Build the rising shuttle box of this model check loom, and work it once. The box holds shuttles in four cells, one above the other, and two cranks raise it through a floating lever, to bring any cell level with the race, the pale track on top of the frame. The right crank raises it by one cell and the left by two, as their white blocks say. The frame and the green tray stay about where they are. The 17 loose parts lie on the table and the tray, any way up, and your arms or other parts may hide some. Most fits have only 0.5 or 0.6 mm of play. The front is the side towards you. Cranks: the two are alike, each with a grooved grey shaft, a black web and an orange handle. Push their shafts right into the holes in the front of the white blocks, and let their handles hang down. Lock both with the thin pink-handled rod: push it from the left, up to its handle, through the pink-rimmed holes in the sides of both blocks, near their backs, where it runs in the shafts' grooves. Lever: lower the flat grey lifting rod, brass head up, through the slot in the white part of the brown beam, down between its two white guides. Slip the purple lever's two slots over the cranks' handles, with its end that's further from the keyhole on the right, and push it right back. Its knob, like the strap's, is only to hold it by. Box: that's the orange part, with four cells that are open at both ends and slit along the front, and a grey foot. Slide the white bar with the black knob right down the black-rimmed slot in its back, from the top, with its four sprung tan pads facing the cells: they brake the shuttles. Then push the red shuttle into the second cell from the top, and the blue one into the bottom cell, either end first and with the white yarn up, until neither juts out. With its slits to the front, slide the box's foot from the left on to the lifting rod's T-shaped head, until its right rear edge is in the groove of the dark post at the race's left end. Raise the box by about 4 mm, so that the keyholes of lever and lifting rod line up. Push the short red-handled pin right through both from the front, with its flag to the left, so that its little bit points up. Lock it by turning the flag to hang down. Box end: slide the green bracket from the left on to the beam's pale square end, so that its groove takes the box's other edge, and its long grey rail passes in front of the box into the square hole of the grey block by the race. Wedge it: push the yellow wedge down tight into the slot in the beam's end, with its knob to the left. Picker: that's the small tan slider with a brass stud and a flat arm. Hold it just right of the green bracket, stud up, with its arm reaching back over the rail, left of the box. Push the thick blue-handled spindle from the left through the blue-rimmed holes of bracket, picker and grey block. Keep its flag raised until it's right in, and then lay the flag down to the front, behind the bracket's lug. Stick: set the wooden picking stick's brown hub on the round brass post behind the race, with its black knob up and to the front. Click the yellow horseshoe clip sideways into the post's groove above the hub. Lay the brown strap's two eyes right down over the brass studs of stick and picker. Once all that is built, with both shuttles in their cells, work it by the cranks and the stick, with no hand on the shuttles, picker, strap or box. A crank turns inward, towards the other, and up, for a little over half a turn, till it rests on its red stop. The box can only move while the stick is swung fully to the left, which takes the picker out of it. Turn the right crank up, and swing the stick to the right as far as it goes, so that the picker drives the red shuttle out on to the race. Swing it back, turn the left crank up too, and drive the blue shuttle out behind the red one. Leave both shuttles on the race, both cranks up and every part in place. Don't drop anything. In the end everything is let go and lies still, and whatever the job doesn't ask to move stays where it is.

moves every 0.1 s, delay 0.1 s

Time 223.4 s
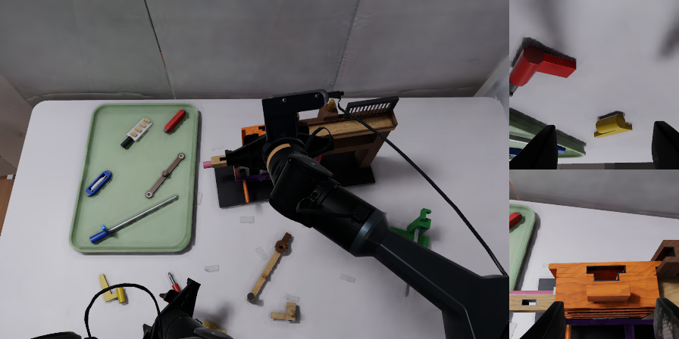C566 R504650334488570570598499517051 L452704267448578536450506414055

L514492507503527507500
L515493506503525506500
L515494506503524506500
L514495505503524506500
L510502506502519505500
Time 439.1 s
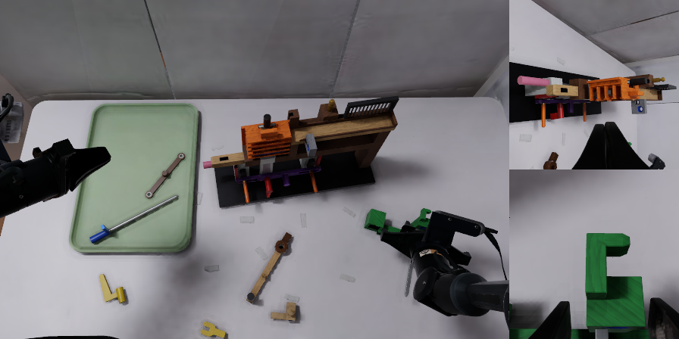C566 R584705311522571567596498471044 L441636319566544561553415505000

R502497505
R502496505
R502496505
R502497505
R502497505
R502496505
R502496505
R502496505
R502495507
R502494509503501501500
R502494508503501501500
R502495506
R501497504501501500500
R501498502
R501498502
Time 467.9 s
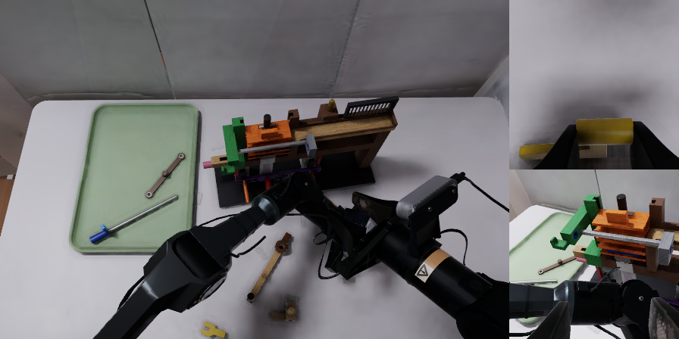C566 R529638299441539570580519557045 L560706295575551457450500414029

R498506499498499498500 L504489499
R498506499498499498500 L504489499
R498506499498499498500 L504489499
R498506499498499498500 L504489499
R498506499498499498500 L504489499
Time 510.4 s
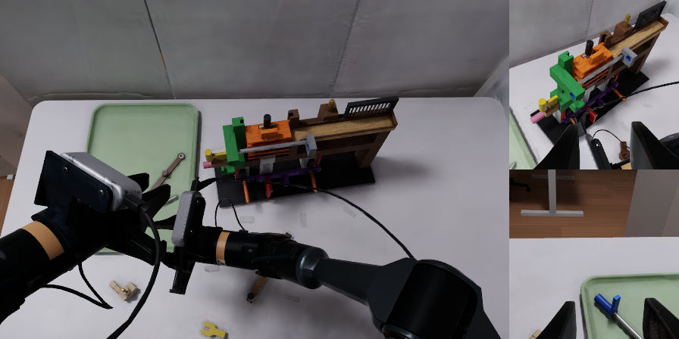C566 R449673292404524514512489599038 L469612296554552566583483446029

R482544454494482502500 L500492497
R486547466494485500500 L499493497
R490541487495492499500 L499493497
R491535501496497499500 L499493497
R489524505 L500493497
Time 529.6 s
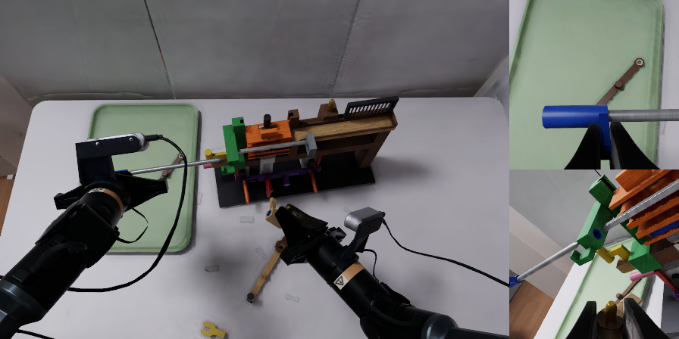C566 R510660305438514577563568539015 L443657318490576564599500516006

R502499499 L502501501
R501499499
hold
R502499499
R502499500
R502499500
R502499499
R501499499
R501499499
R502499499
R502499500
R502499500
R502499499 L503500500
R501499499 L506500500
L508500500
R502499499 L509500500
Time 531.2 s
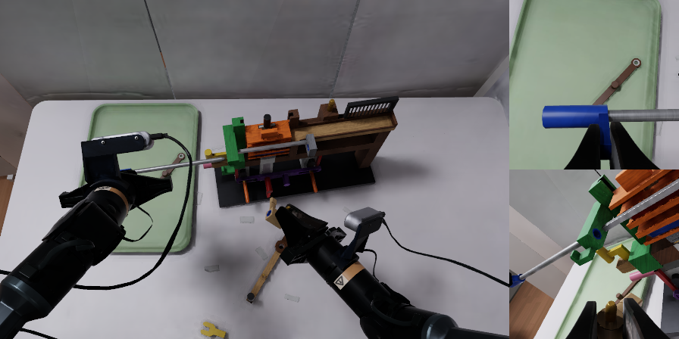C566 R510660305438514577563568539015 L445657319489576564599501516006

R502499500 L509500501
R502499500 L510500501
R502499499 L507500500
R501499499 L505500500
R501499499 L504501500
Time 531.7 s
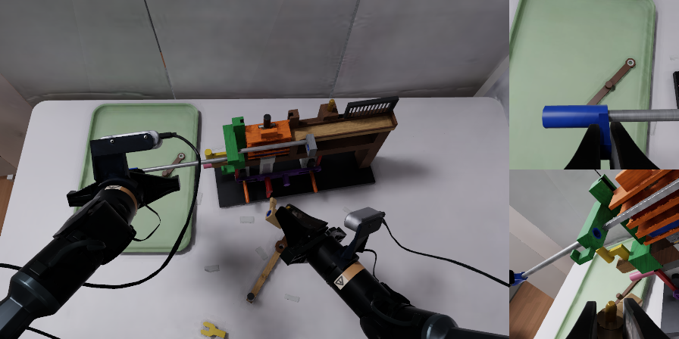C566 R510660305438514577563568539015 L447657319489576564599501516006

R502499499 L502501500
R502499500
R502499500
R502499499
R501499499
R501499499
R501499499
R502499499
R502499500
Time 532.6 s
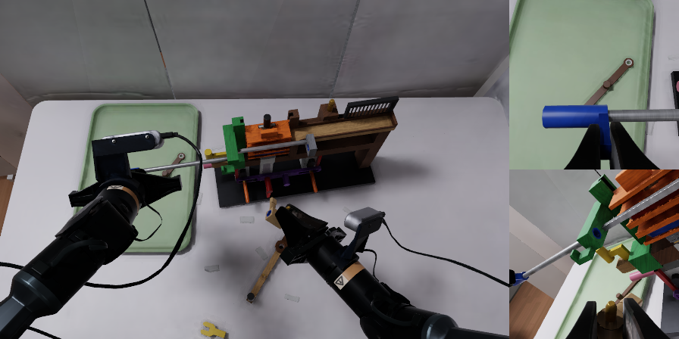C566 R510660305438514577563568539015 L448657319489576564599501516006

R502499500
R488492502504494498490
R474486505506488496490
R461474511512482493490
R455467514516478489490
R461467519519479484490
R469470522521481480490
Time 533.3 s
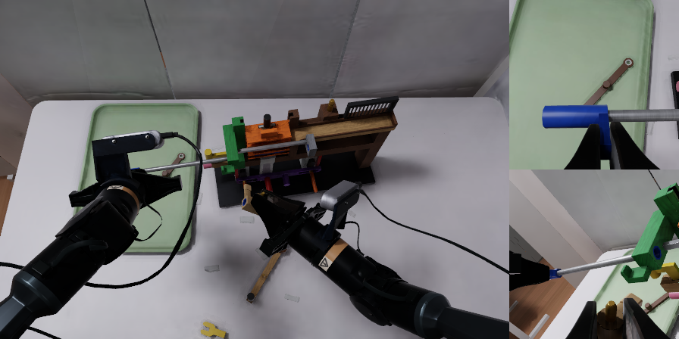C566 R497650308424509565557557559015 L448657319489576564599501516006

R483477528522486477490
R493484533522490474490
R503490537521495474490
R509495539520498475490
R511505534516500480490
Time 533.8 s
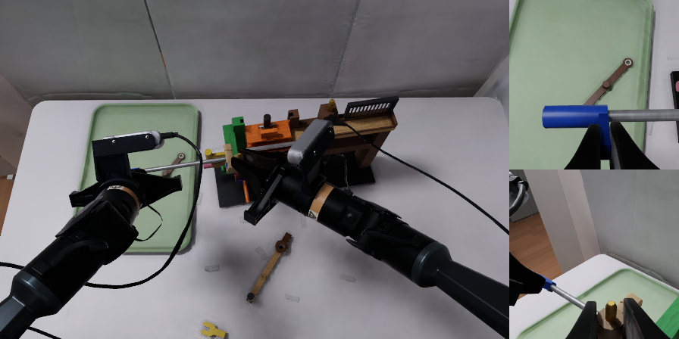C566 R491640320417515554556516581015 L448657319489576564599501516006

R511513529513501484490
R508520518508501489490
R506523510505502494490
R504515505502501497490
R503508503
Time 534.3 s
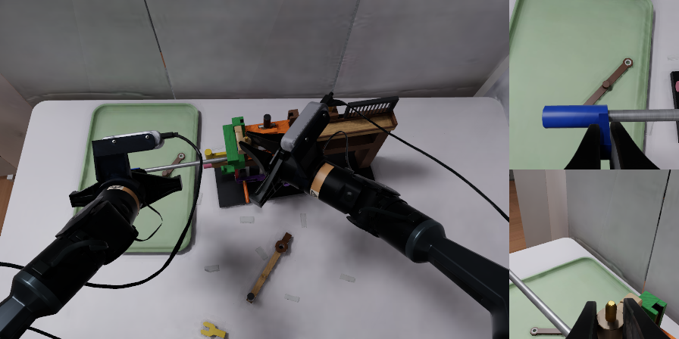C566 R493645329421521557557494582015 L448657319489576564599501516006

R502503502
R502502501
R502502501
R502502501
R502502501
R502502501
R502502502
R502502502
R502502501
R502502501
R502502501
R502506501
R502510502
R502514502
R502516502
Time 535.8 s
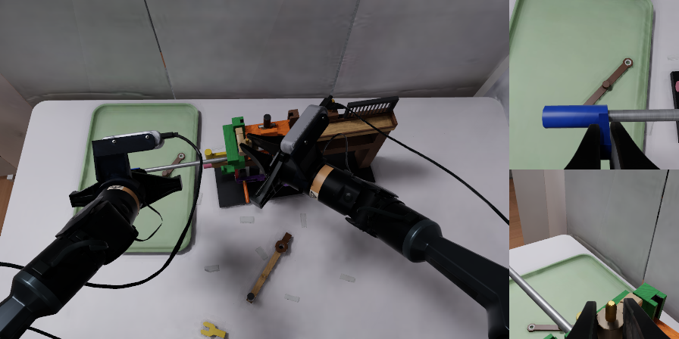C566 R493648329421521557557494582015 L448657319489576564599501516006

R502516502
R502515502
R503514502
R503514501
R503510501
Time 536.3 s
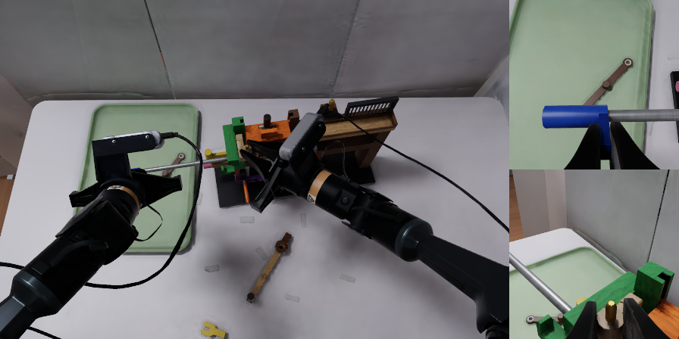C566 R493653329421521557557494582015 L448657319489576564599501516006

R502506501
R502503502
R503502502
R502502501
R502502501
R502502501
R502502501
R502502501
R502502501
R502502501
R502502501
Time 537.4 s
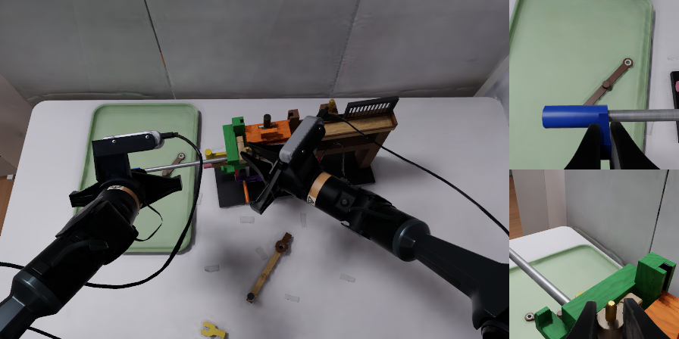C566 R493655329421521557557494582015 L448657319489576564599501516006

R502502501
hold
hold
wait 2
L503499500500500500508
L506499500
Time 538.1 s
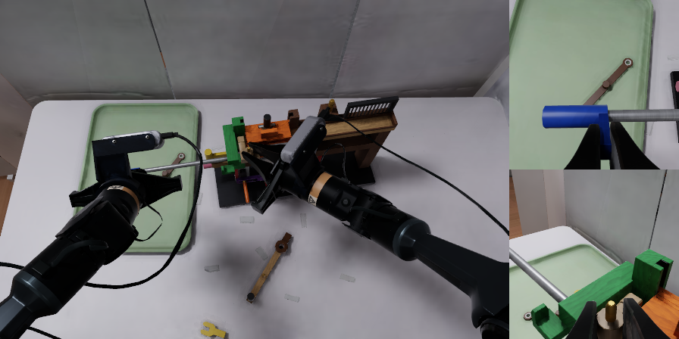C566 R494655330421521557557494582015 L448657319489576564599501516006

L509499501
L510499501
L510498501
L508498501
L506498500
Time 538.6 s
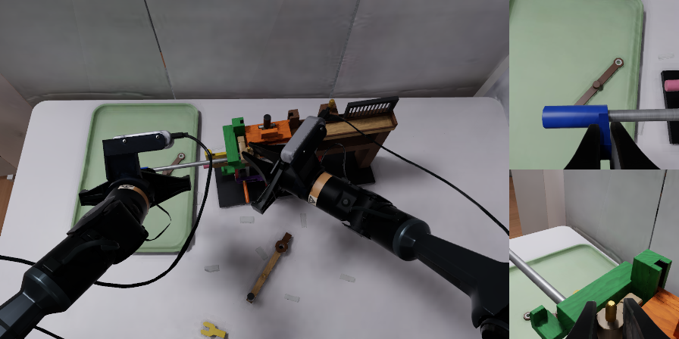C566 R494655330421521557557494582015 L452657320490576564599500514006

L506498500
L507499500
L506499500
L503499500
hold
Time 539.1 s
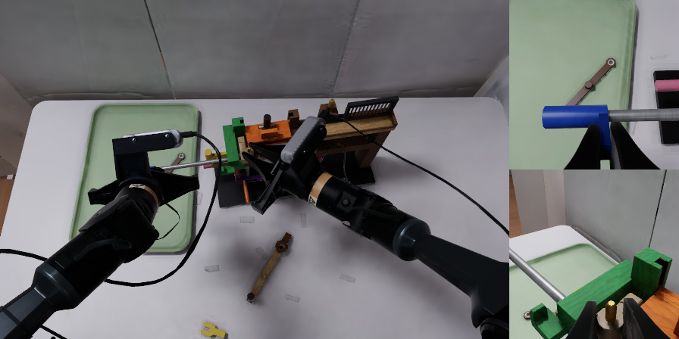C566 R494656330421521557557494582015 L455657320490576564599500514006

hold
L499498499
hold
hold
hold
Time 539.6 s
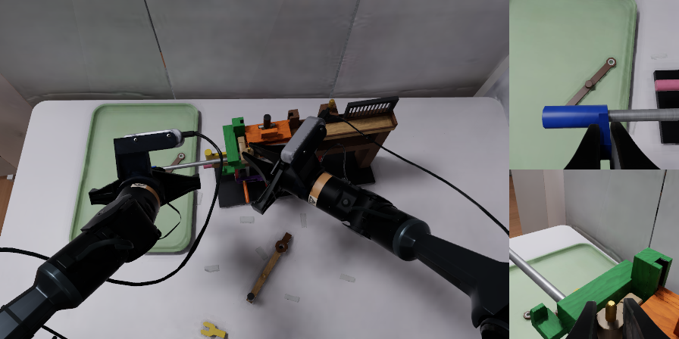C566 R494656330421521557557494582015 L455657320490576564599501515006

hold
L502499500
L505499501
L508499501
L510499502
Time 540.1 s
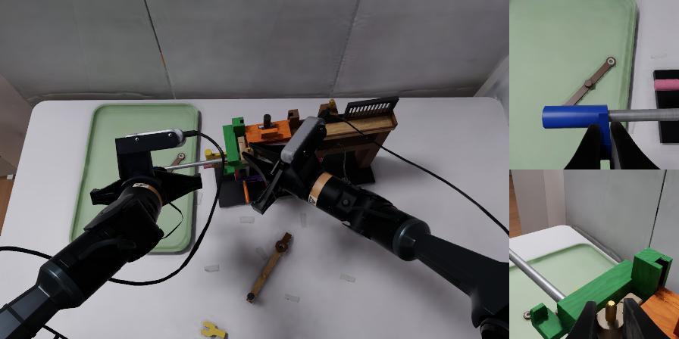C566 R494656330421521557557494582015 L456657320489576564599501515006

L513499502
L515499503
L511499502
L510499502
L509499501
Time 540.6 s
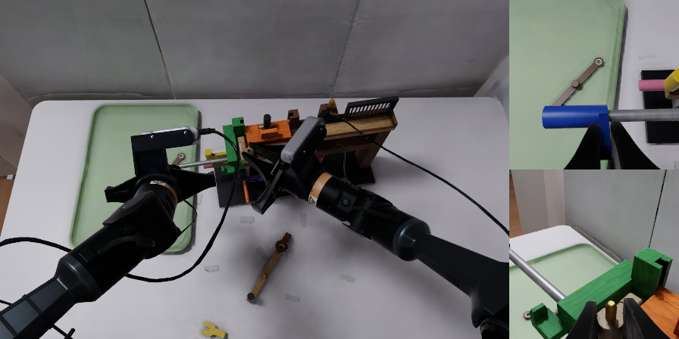C566 R494656330421521557557494582015 L461657321489576564599501515006

L510499501
L508499501
L507499502
L508500502
L508500501
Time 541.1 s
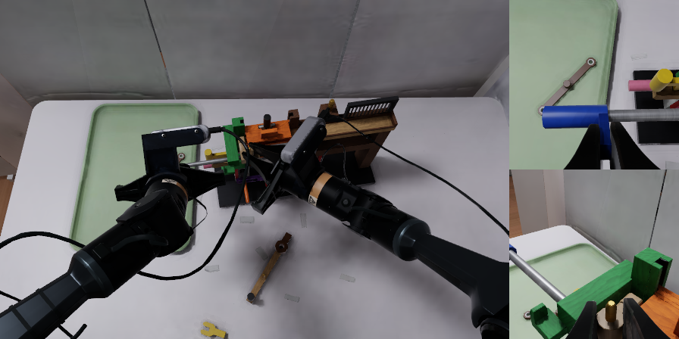C566 R494656330421521557557494582015 L465657321489576564599501516006

L506500501
L503499501
hold
hold
hold
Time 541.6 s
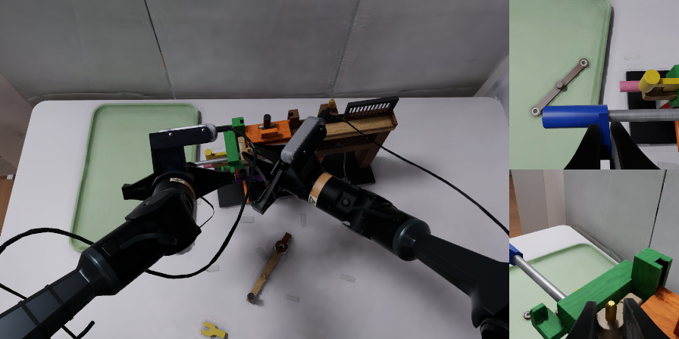C566 R494656330421521557557494582015 L467657322490576564599501515006

hold
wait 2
R500499500500500500523
R500499500501500500523
R500499500500500500517
hold
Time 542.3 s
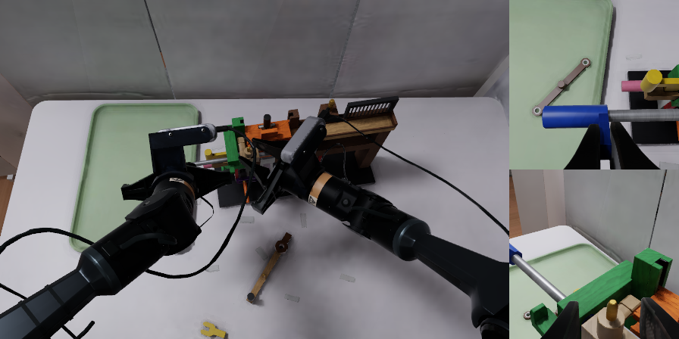C566 R494656330421521557557494582035 L467657322489576564599501516006

hold
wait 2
R500481498501500501500
R499461497
R516462483499506507500
R534474469496512511500
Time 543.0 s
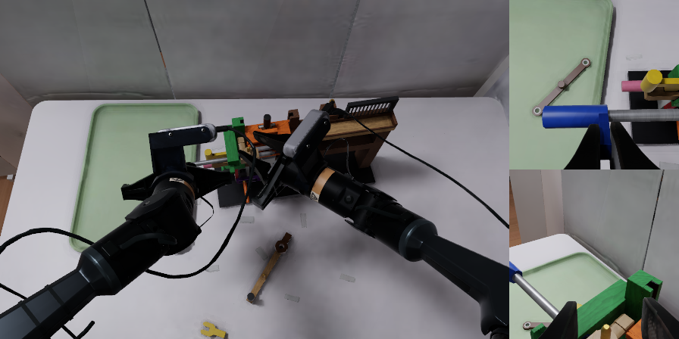C566 R495648329421518558559494581036 L467657322489576564599501516006

R550497463494518512500
R560511464493521511500
R565519467494523508500
R567523469495523506500
R561524474496520503500
